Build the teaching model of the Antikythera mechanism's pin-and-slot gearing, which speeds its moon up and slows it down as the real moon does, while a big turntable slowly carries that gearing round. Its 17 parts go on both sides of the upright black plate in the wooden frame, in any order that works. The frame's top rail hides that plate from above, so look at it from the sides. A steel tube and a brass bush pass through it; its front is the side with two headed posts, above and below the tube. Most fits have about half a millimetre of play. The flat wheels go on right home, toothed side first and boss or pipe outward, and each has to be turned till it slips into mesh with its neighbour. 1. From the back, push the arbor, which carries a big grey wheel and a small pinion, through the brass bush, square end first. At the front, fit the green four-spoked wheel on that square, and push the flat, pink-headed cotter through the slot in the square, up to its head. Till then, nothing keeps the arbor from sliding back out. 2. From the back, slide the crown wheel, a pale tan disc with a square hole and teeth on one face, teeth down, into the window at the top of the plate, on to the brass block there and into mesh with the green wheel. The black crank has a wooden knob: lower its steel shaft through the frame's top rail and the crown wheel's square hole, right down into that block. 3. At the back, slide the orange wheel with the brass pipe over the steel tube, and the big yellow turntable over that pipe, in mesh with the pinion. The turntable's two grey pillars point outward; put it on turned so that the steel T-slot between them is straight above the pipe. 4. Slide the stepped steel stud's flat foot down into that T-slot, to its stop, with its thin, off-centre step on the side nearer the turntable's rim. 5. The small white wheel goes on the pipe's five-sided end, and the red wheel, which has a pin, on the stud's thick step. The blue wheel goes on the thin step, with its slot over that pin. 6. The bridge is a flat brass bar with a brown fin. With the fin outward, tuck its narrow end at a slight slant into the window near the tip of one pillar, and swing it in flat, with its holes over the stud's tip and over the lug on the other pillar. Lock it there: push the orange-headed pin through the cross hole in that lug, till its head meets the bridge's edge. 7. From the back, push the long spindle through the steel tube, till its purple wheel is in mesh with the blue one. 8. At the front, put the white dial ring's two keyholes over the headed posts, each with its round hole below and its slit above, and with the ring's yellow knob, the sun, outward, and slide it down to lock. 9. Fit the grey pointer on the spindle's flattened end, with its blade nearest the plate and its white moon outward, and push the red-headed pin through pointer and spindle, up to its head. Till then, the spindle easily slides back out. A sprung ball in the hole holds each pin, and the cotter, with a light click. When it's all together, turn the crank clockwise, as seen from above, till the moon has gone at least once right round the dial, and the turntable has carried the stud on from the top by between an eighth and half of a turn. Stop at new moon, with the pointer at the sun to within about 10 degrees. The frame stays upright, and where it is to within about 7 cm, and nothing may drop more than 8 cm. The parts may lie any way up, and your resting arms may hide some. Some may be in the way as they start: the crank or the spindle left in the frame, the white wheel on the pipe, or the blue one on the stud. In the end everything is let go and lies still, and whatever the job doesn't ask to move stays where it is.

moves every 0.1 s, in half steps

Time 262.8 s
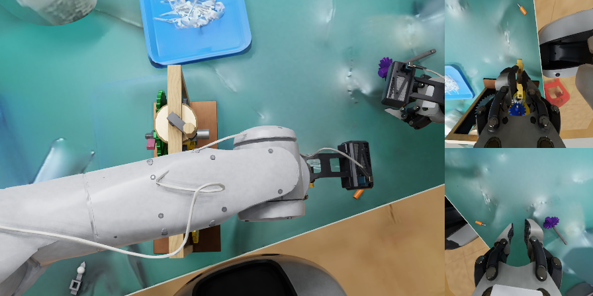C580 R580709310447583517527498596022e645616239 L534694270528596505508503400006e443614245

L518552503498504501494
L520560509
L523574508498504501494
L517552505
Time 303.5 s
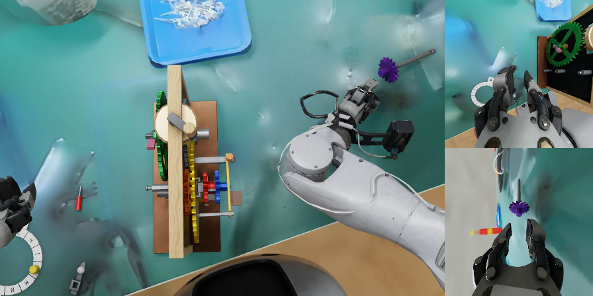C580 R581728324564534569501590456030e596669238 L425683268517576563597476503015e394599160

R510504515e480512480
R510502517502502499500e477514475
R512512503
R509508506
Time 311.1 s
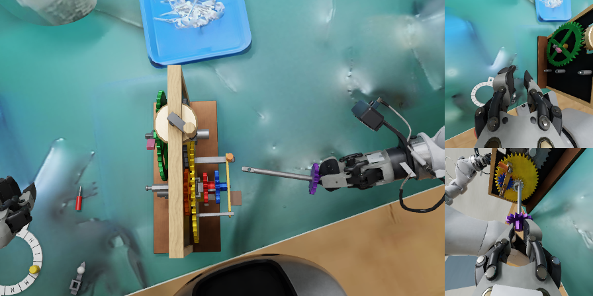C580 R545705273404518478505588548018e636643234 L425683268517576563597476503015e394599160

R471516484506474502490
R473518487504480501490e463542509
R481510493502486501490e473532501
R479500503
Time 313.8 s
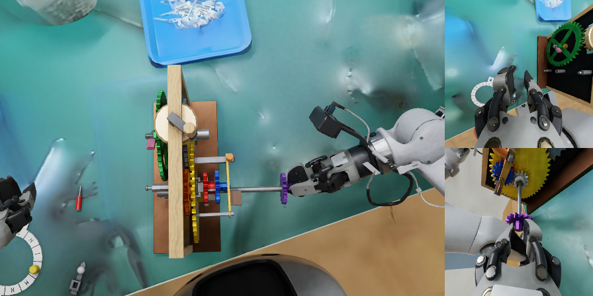C580 R532708270408519466497584555018e624656232 L425683268517576563597476503015e394599160

hold
hold
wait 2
R491498502
R485498500
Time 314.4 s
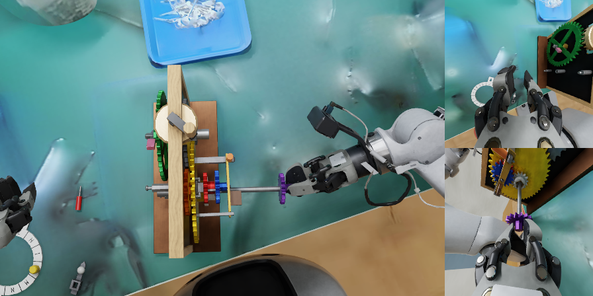C580 R531708270408519466498584555018e624657232 L425683268517576563597476503015e394599160

R487498501
R490498499
R488500499
R490500499e490510491
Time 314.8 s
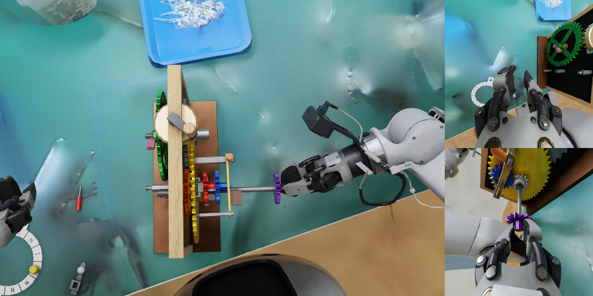C580 R529708270408519466498584555018e622658232 L425683268517576563597476503015e394599160

R492498500e490510491
R492500500
R490500497
R490500499
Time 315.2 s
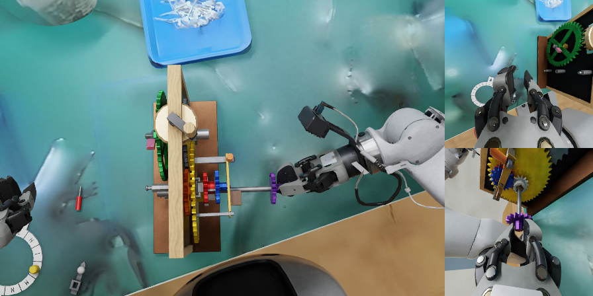C580 R527708270408519466498584555018e621659231 L425683268517576563597476503015e394599160

R494500498
hold
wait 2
R490500499500500500507
R482500499
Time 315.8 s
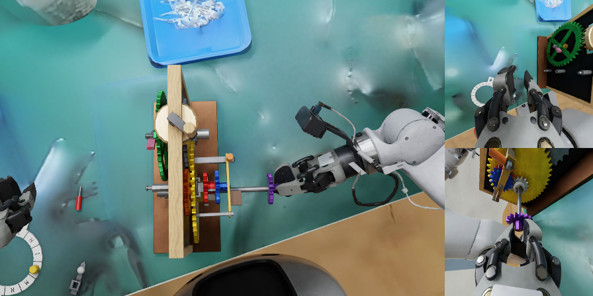C580 R526708270408519467498584555018e620660231 L425683268517576563597476503015e394599160

R478498498
R478498498
R484498498
R486500498
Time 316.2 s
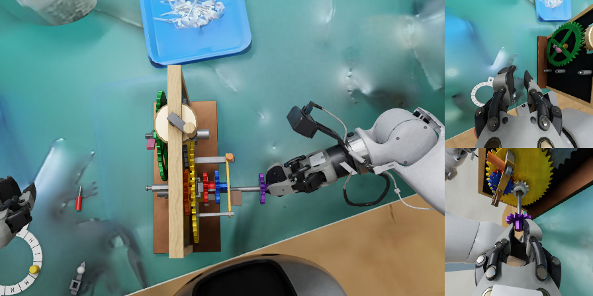C580 R522708270408519467498584555018e618661231 L425683268517576563597476503015e394599160

R486500498
R488500497
R490500497
R490500497
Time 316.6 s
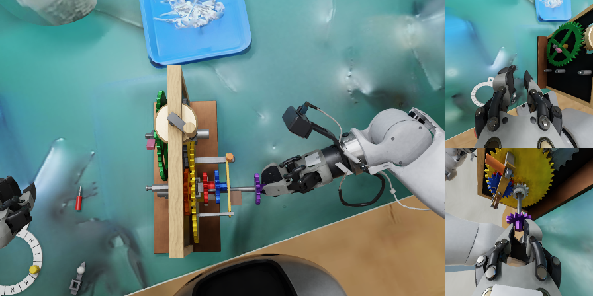C580 R520708270408519467498584555018e617662231 L425683268517576563597476503015e394599160

R490500497
R490500499
R492500498
R496500499e493506494
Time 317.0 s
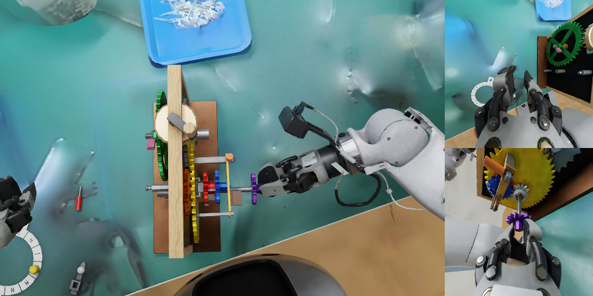C580 R519708270408519467498584555018e616662231 L425683268517576563597476503015e394599160

hold
hold
hold
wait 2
R494500500
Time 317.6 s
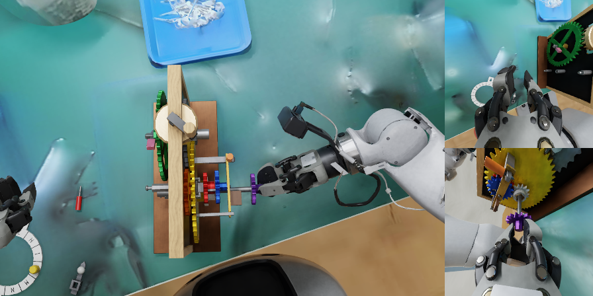C580 R518708269408519467497584555018e615663231 L425683268517576563597476503015e394599160

R485500500
R488500499
R490500499
R488500499
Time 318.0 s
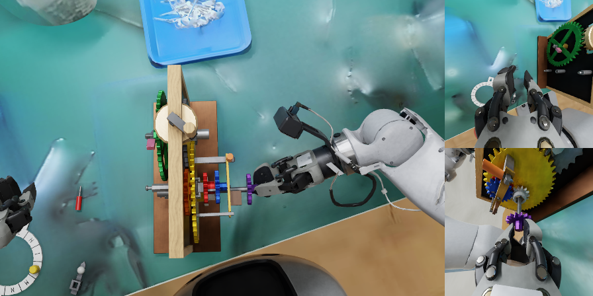C580 R516708269408519467498584555018e614664231 L425683268517576563597476503015e394599160

R490500499
R492500500
R490500499
R487500501
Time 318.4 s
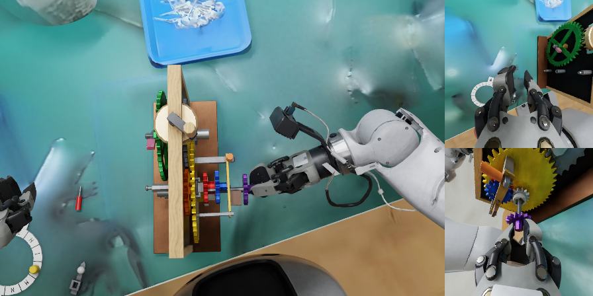C580 R515708269408519467498584555018e613664231 L425683268517576563597476503015e394599160

R487498501
R494498500
hold
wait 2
R487500501
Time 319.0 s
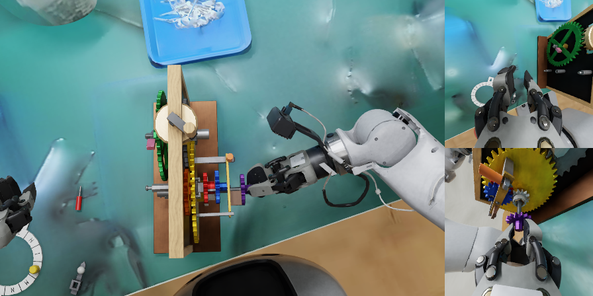C580 R514708269408519467498584555018e612665231 L425683268517576563597476503015e394599160

R479500501
R473498499
R475498500
R475498500
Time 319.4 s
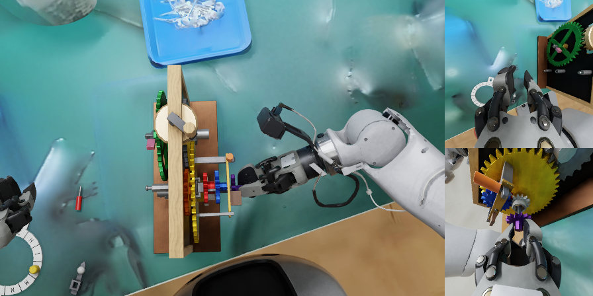C580 R509708269408519467498584555018e610666232 L425683268517576563597476503015e394599160

R475498500
R484500500
R485500500
R485500500
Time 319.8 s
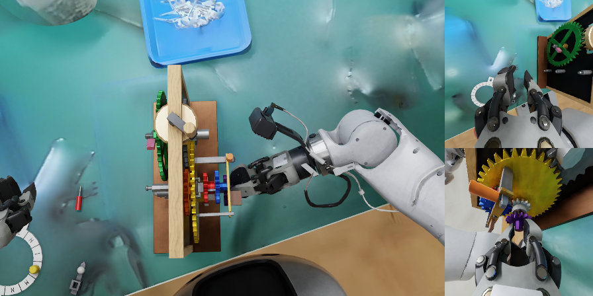C580 R506708269408519467498584555018e608667232 L425683268517576563597476503015e394599160

R487500501
R492500500
R492500500
R489500501
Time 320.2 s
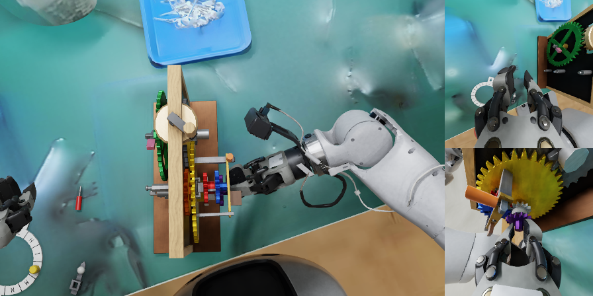C580 R504708269408519467497584555018e606667232 L425683268517576563597476503015e394599160

R489500501
R489500501
R489500501
R494500500e489506493
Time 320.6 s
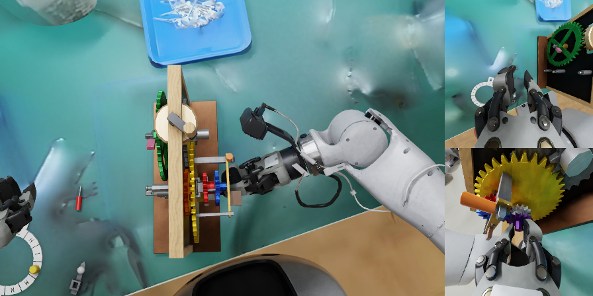C580 R502708269408519466497584555018e605668232 L425683268517576563597476503015e394599160

Re493504494
hold
hold
hold
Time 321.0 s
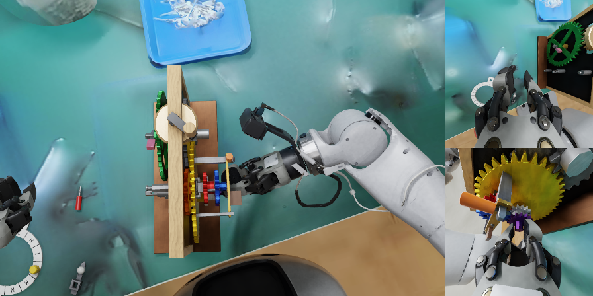C580 R502708269408519466497583555018e605668232 L425683268517576563597476503015e394599160

L496522484489504503514
L490544468478510507514
L487556462471514509509
L486558459468514510500
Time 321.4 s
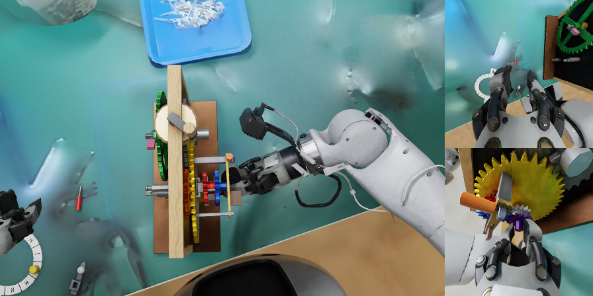C580 R502708269408519466497583555018e605668232 L423692261517586548598481499028e393601163

L485556461468514510500
L485556461470514511500
L483554461470516511500
L486554459468516510500
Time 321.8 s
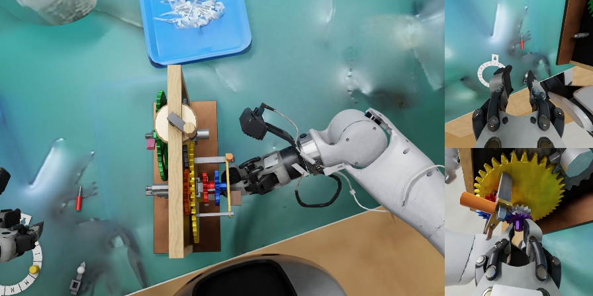C580 R502708269408519466497583555018e605668232 L420703252513596526599488492028e393607168

L483550462470514513500
L483548462470514511500
L481546462470516511500
L479544461470516513500
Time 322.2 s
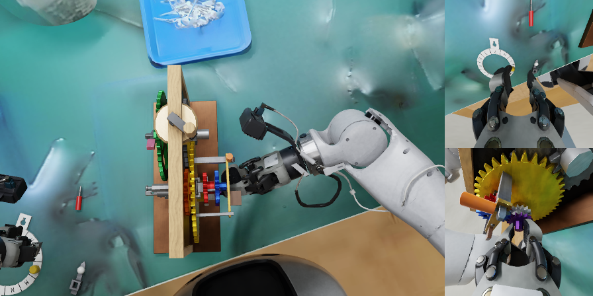C580 R502708269408519466497583555018e605668232 L415712244506600503598494483028e393613174

L479540461469514515500
L479540463469514515500
L489524480483510508500
L490522483486508505500
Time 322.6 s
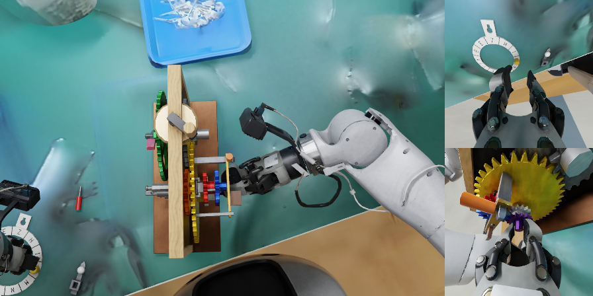C580 R502708269408519466497583555018e605668232 L412719237498599486597499475028e394618181

L487526480486508507500
L489528479484508506500
L492522483486506505500
L494520490493504504500
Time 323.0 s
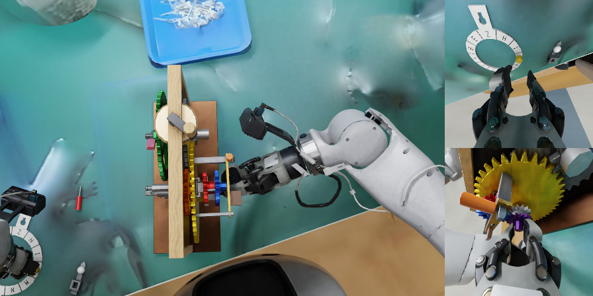C580 R502708269408519466497583555018e605668232 L409723234493597477596500471028e395621184

L497518495
L501518496
L499516496
L501516496
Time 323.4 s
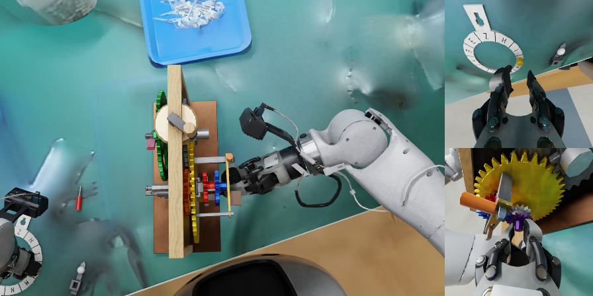C580 R502708269408519466497583555018e605668232 L409726233492597477596501471028e396622185

L499516496
L501514496
L501508496
Le499496510
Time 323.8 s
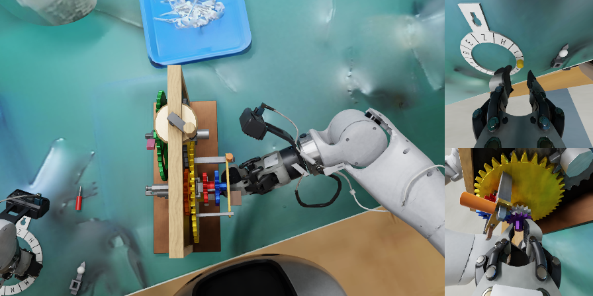C580 R502708269408519466497583555018e605668232 L409728233492597476596500471028e396623185

Le499494510
hold
hold
hold
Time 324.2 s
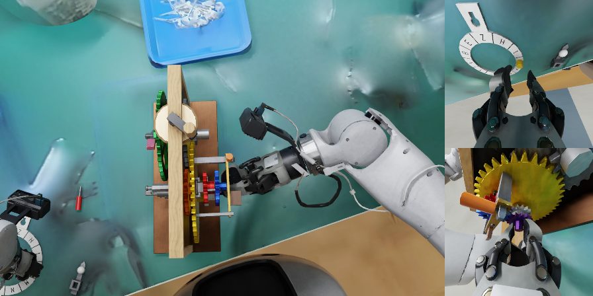C580 R502708269408519466497583555018e605668232 L409728233492597476595500470028e396622186

hold
L500512500
L499522498
L500526494
L502518494
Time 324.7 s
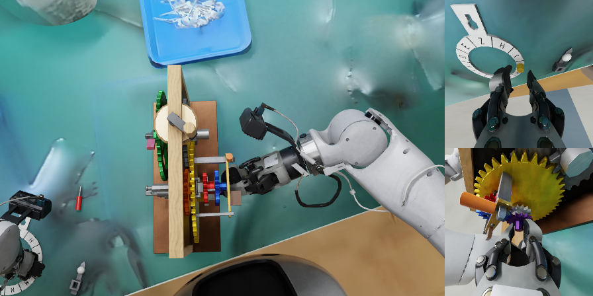C580 R502708269408519466497583555018e605668232 L409732232492597477596501471028e397623187

L501514496
L501514498
L501516496
L503516497
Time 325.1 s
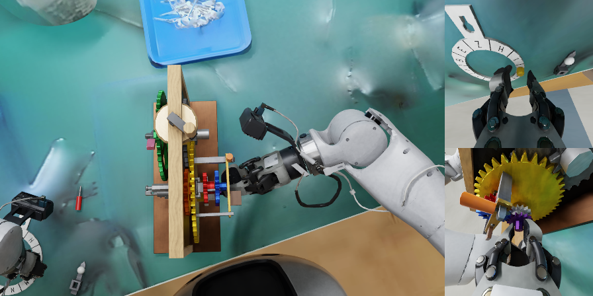C580 R502708269408519466497583555018e605668232 L409734232492597477596501471028e397624187

L501514496
L501510498
L501508498
L502506499498500499472
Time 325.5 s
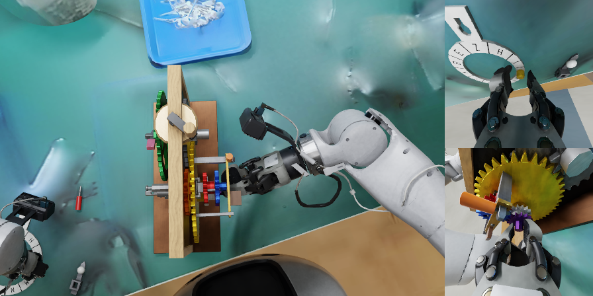C580 R502708269408519466497583555018e605668232 L409736232492597477596501471023e397625188

L502504499498500501472e501498511
L502502499498502499483
L501502498500502500485
L501502498500500500485
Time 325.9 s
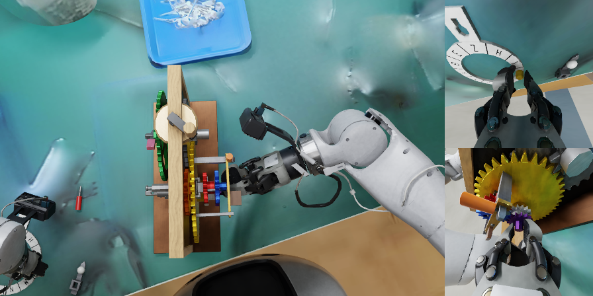C580 R502708269408519466497583555018e605668232 L409736232492597476596501470016e397624189

L502502499500500500485
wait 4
L502476499
L502448499
L514432510509508488490
L528430520519516476490
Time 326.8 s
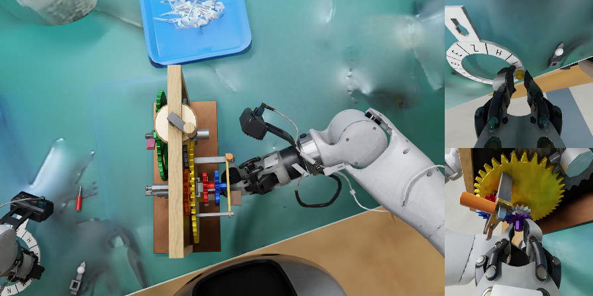C580 R502708269408519466497583555018e605668232 L412727232497598480594496466016e395619185

L534440519522520473490
L534450519521520475490
L535460517521518475490
L534462519522518473490
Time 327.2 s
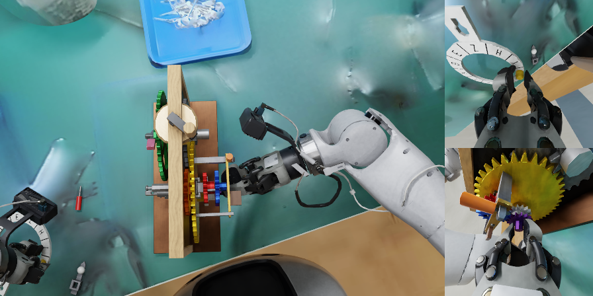C580 R502708269408519466497583555018e605668232 L420718236515599494586484451016e393613177

L533466517522518473490
L533470517521518475490
L533474515521520475490
L535474515522520473490
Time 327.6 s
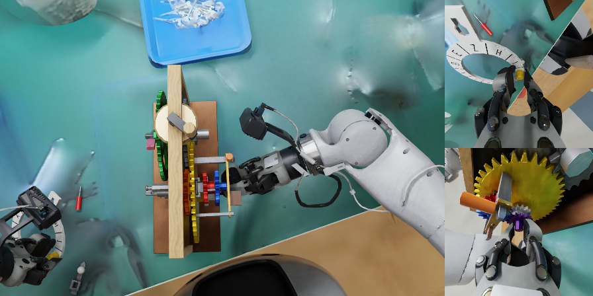C580 R502708269408519466497583555018e605668232 L428712240535593505573476436016e393609172

L533478515521518475490
L531480516521518475490
L533482515519518474490
L531484516519518474490
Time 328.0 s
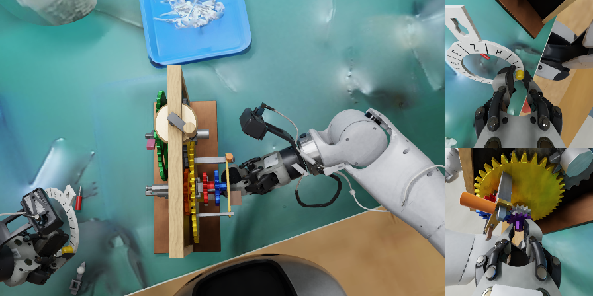C580 R502708269408519466497583555018e605668232 L436708243554583513559474423016e393610172

L535488517522520473490
L535490517522520473490
L536492514519520474490
L537492516519518474490
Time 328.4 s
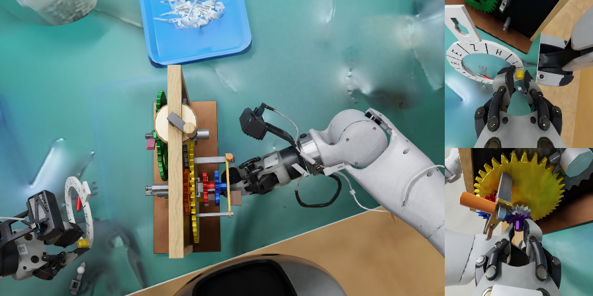C580 R502708269408519466497583555018e605668232 L444705246571568515541477412016e393614175

L537494516520518472490
L537498516520520472490
L537502516519520474490
L539502518520518472490
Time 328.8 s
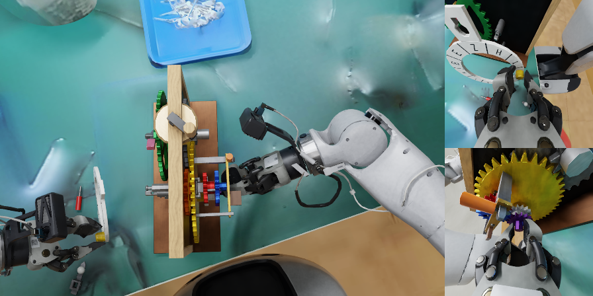C580 R502708269408519466497583555018e605668232 L451704249585550513524484404016e396622181

L539504518520518472490
L539508516522520473490e521536563
L542510513519518476490e524530566
L536510512513516481490
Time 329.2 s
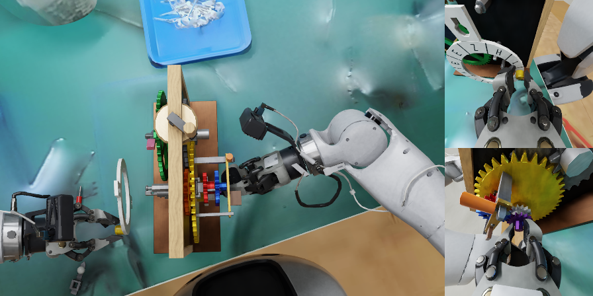C580 R502708269408519466497583555018e605668232 L460705252595531507509495401016e400629191

L532506511512514485490
L517504507506508493490
L515502504
L515500504501500498490
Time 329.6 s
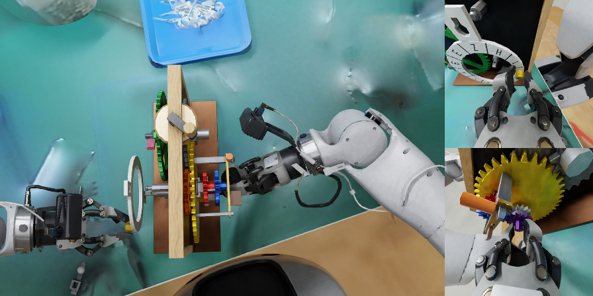C580 R502708269408519466497583555018e605668232 L464706253596527504504498400016e403632196

L520498503
L518500503e500494515
L516500502e500490515
L515500500502504501490
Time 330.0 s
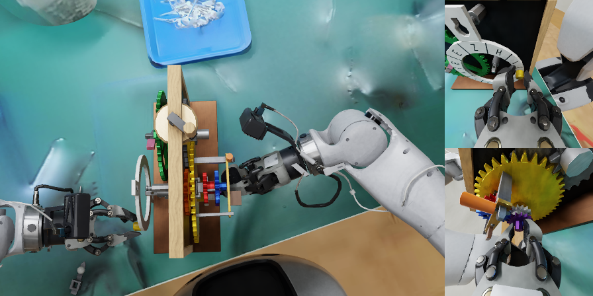C580 R502708269408519466497583555018e605668232 L467706253597525504504499400016e403632198

L516500502
L512498501
L506498502
hold
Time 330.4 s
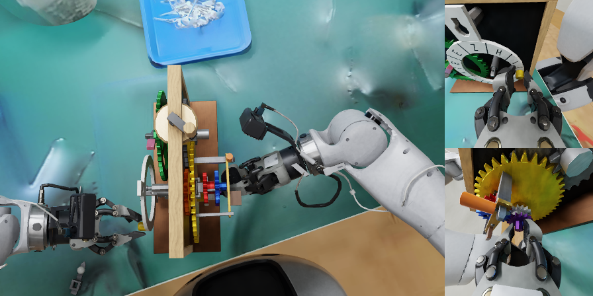C580 R502708269408519466497583555018e605668232 L469705253597525503503500400016e403632198

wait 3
L499502502
hold
hold
L508500500
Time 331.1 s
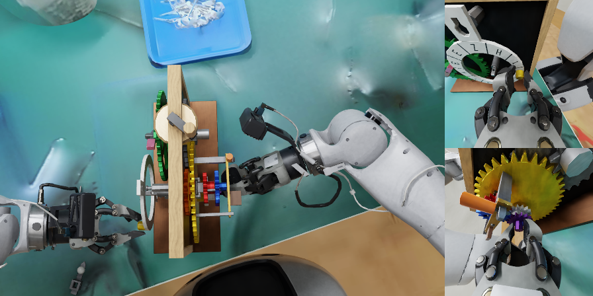C580 R502708269408519466497583555018e605668232 L469706254597526503503500400016e403632198

L512500501
L514498502
L510498501
L511498499e498490508
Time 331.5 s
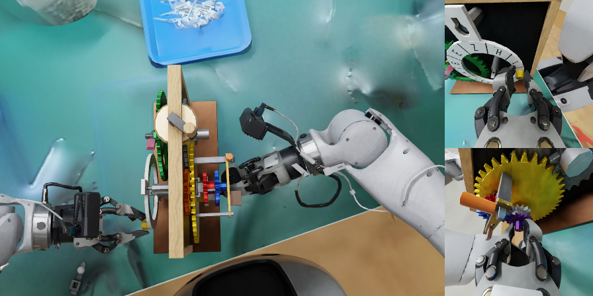C580 R502708269408519466497583555018e605668232 L470706254597525503504500400016e403632198

L511500499e497488510
L509500498
L506500500
L506500500
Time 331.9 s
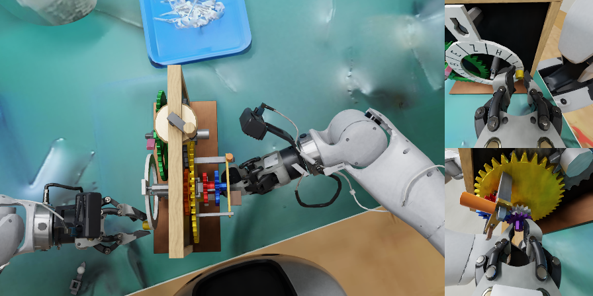C580 R502708269408519466497583555018e605668232 L471706254597525503504500400016e403631199

L506498500
L506498500
L506498500
L504498499
L504498501
hold
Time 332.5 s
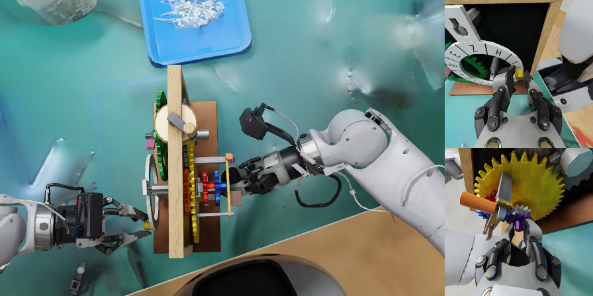C580 R502708269408519466497583555018e605668232 L471706254597525503503500400016e403631200

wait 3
L496500501499504498490
L490500499499510496490
L492500500501508498490
L496502501
